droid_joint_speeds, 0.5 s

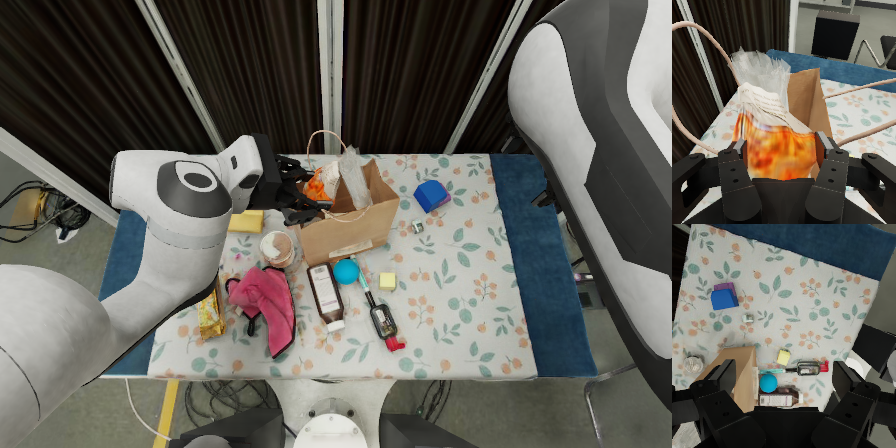R joints -10 -17 6 -114 2 98 22, 469 -267 442, 0 0 -100, -94 -34 0, 80. L joints -16 -7 5 -139 -78 136 71, 513 33 285, 29 -76 -58, -93 -36 1, 52. Camera 198 -21 880, 39 3 -92, 4 -100 -1

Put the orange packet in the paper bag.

[0.00, 0.00, 0.00, 0.00, 0.00, 0.00, 0.00, 0.06, 0.00, 0.00, 0.00, 0.00, 0.00, 0.00, 0.00, 0.85]
